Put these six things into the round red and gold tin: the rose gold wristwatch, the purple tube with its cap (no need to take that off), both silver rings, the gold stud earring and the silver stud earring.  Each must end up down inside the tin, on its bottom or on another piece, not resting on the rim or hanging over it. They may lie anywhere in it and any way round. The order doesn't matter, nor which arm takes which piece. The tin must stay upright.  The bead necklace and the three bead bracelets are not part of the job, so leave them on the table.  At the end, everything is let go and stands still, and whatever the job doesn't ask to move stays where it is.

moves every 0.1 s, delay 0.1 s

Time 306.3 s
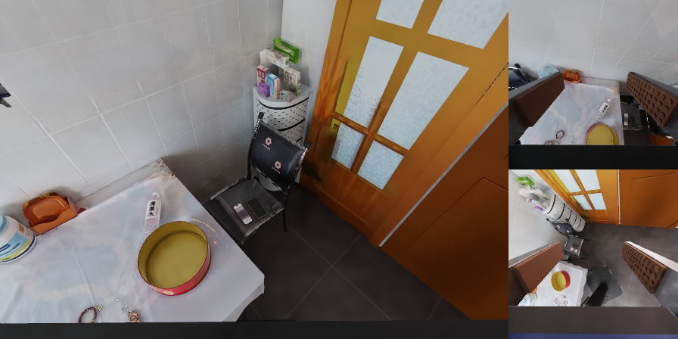C549 R626567308499584555576536446076 L339596375460574555571487569076 E500548

L516596503490501496500
L518601492489500494500
L519605481489499492500
L520603469489499492500
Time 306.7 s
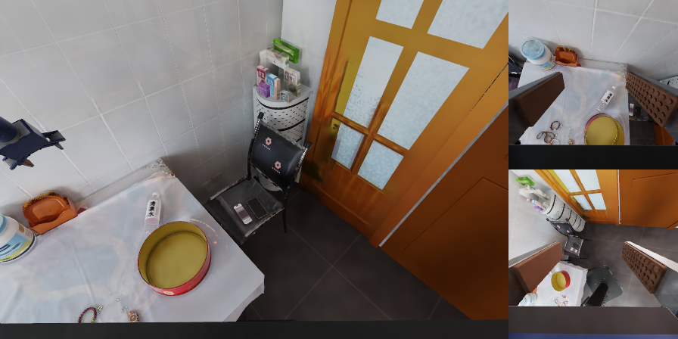C549 R626567308499584555576536446076 L348637373468584544569489571076 E500548

L520604457488497491500
L521598448488496490500
L522595439488496490500
L521584434489495491500
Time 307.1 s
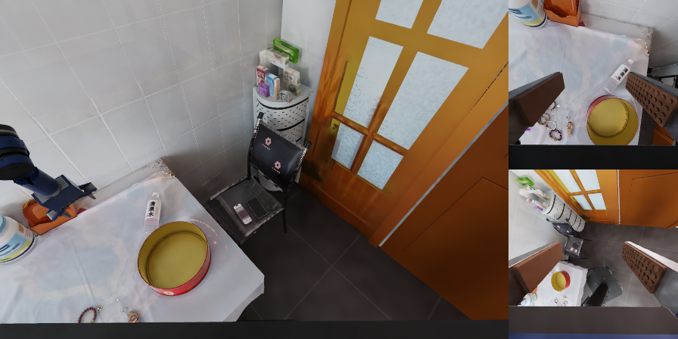C549 R626567308499584555576536446076 L357680353480594528564491577076 E500548

L521577429489494491500
L521568429489494491500
L520558431490494492500
L520549434491493493500
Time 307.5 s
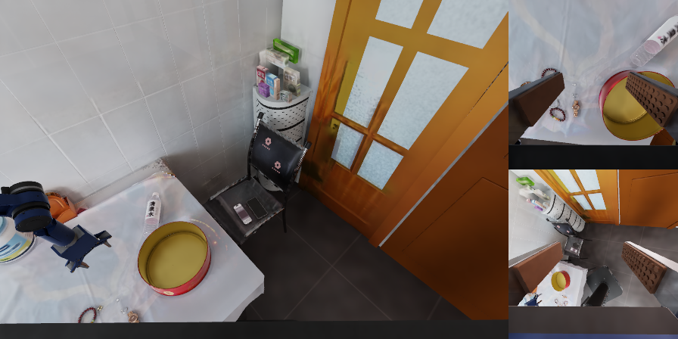C549 R626567308499584555576536446076 L366709324491599512555495583076 E500548

L518540440492494494500
L515530450494495495500
L511522460495496496500
L508515470496497497500
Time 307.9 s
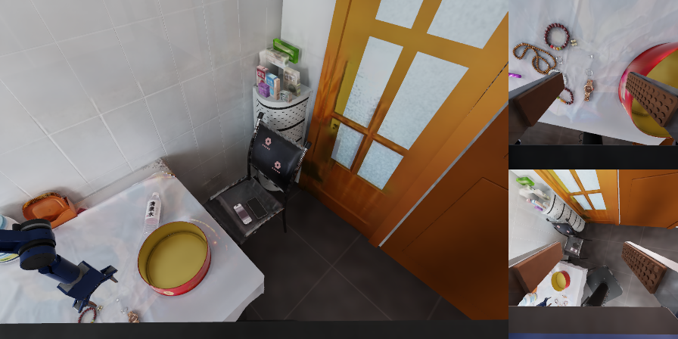C549 R626567308499584555576536446076 L373723303499600502548499588076 E500548

L504508483498498499500
L502503494
hold
hold
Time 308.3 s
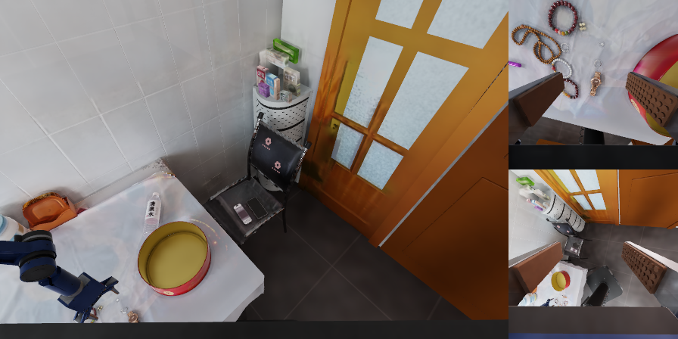C549 R626567308499584555576536446076 L375725298500600500546500589076 E500548

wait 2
L499506501500499500500
L499522504500495500500
L500539505499491500500
L503546504499490500500
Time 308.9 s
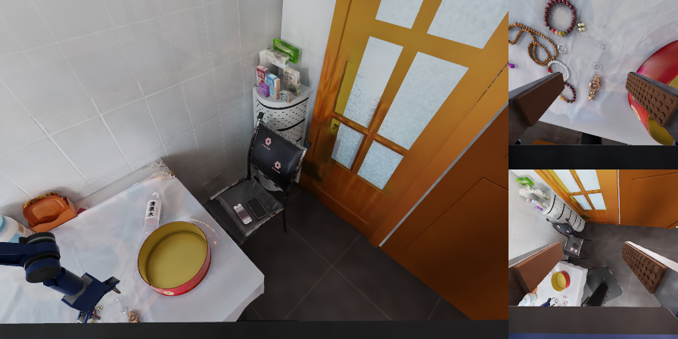C549 R626567308499584555576536446076 L374734300500600500540500592076 E500548

L504542502500491500500
L504528500500494500500
L501511500
L501502500
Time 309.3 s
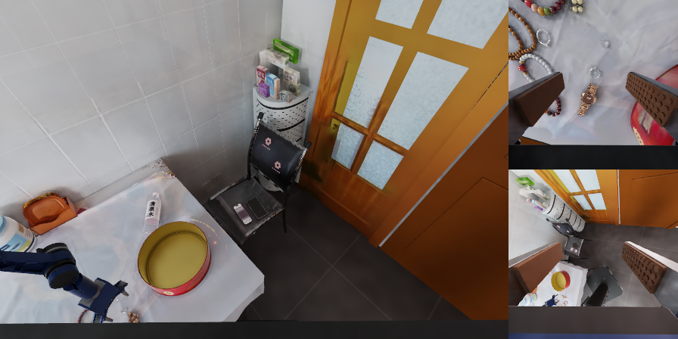C549 R626567308499584555576536446076 L375746301500600500531500595076 E500548

hold
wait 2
L500505500
L501512499
L502514498
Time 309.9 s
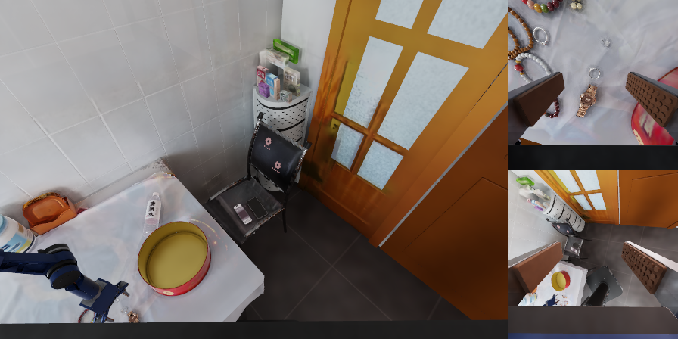C549 R626567308499584555576536446076 L375749301500600500531500595076 E500548

L502507499
hold
hold
hold
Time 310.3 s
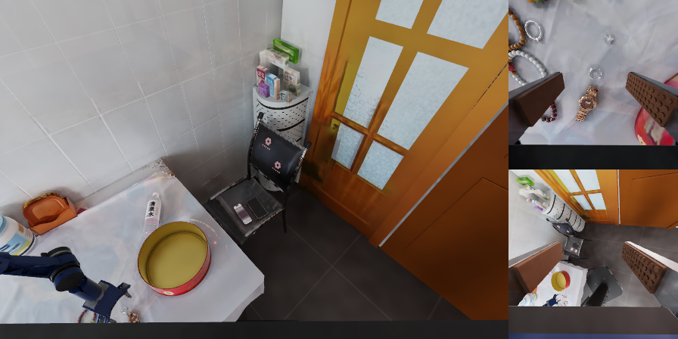C549 R626567308499584555576536446076 L376750301500600500531500595076 E500548

hold
L500500500500500500460
L500500500500500500460
L500500500500500500462
L500501500500500500481
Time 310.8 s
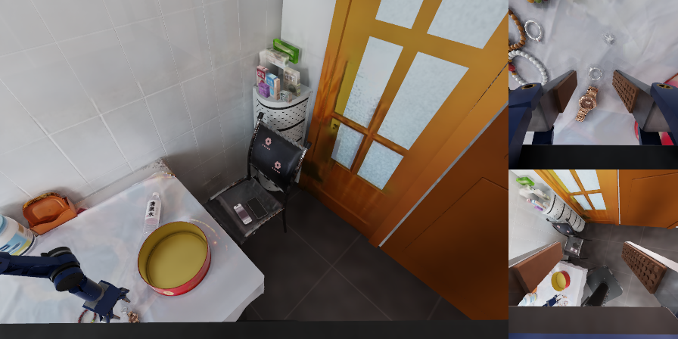C549 R626567308499584555576536446076 L376750301500600500531500595031 E500548

hold
hold
L500502500
L500503500
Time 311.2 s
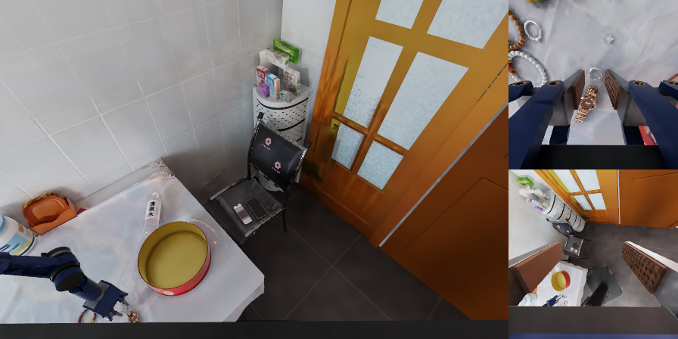C549 R626567308499584555576536446076 L375751301500600500531500595027 E500548

L500502500
L500502500
L500503500
L500503500
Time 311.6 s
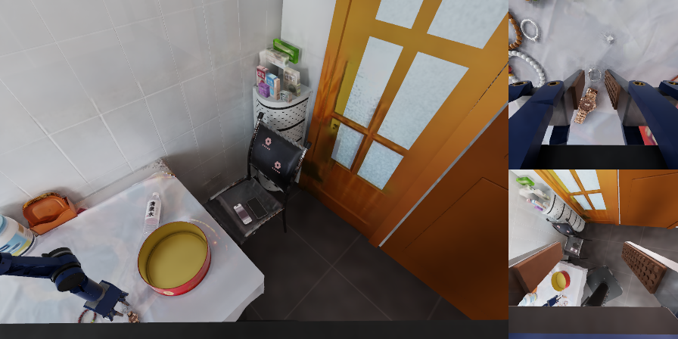C549 R626567308499584555576536446076 L375752301500600500531500595027 E500548

L500503499
hold
L500502500
L500502500
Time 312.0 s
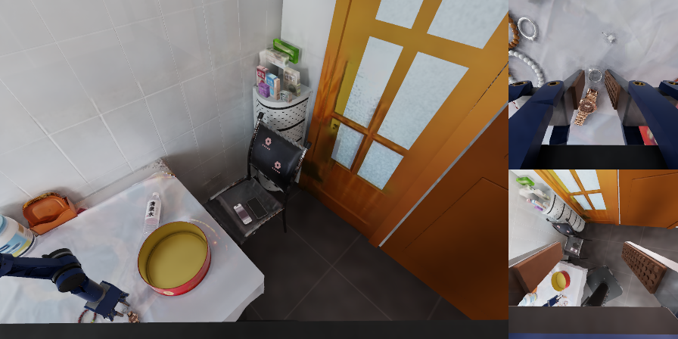C549 R626567308499584555576536446076 L375752301500600500531500595027 E500548

L500502499
hold
L500501500
hold
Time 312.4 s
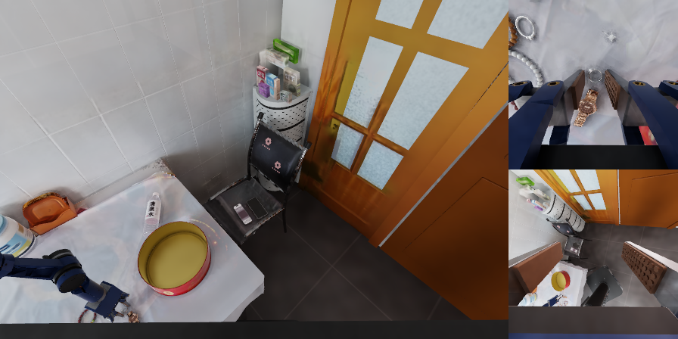C549 R626567308499584555576536446076 L376753301500600500531500595027 E500548

hold
L500501500
hold
hold
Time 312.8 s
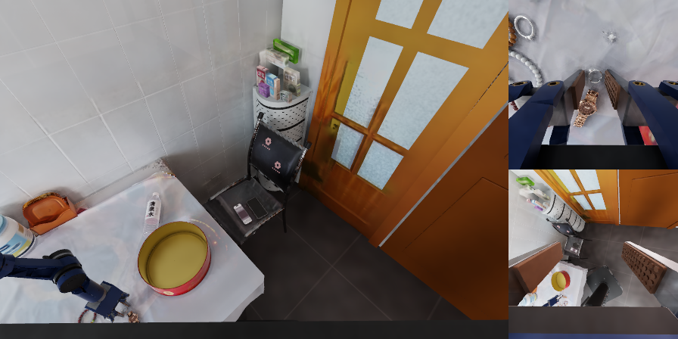C549 R626567308499584555576536446076 L376753301500600500531500595027 E500548

L500501500
hold
hold
hold
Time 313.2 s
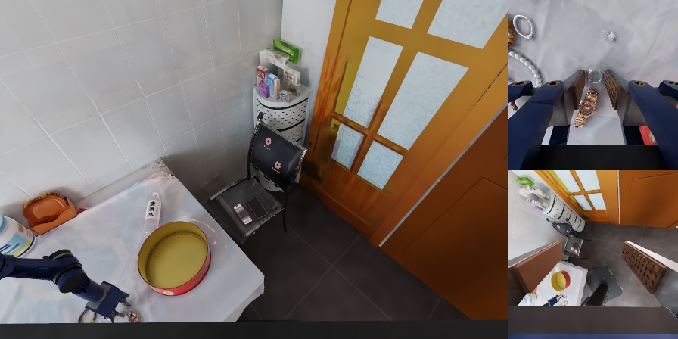C549 R626567308499584555576536446076 L376753301500600500531500595027 E500548

L500501500
hold
hold
L500501501
hold
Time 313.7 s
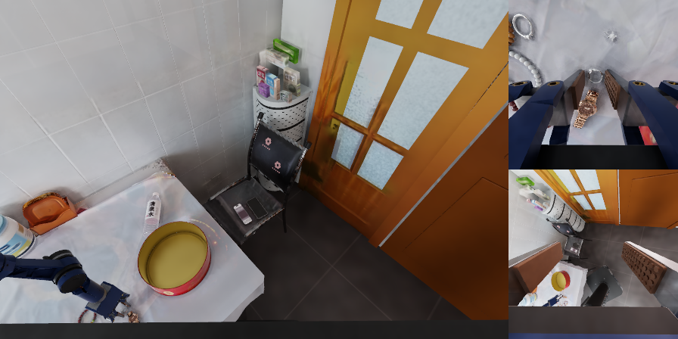C549 R626567308499584555576536446076 L376754301500600500531500595027 E500548

hold
L500501500
hold
hold
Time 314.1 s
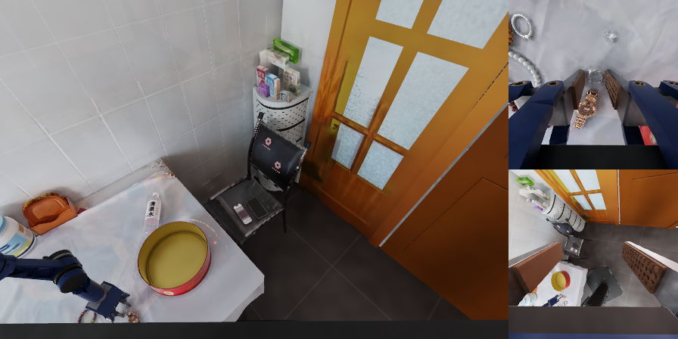C549 R626567308499584555576536446076 L376754301500600500530500595028 E500548

hold
L500499500
L500498500
hold
hold
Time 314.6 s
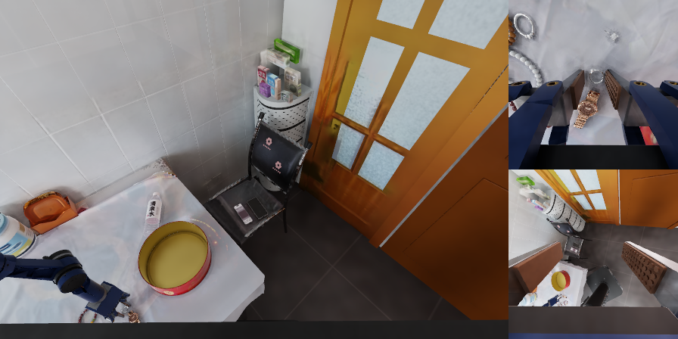C549 R626567308499584555577536447076 L375754300500600500530500595028 E500548

hold
hold
hold
L499500500
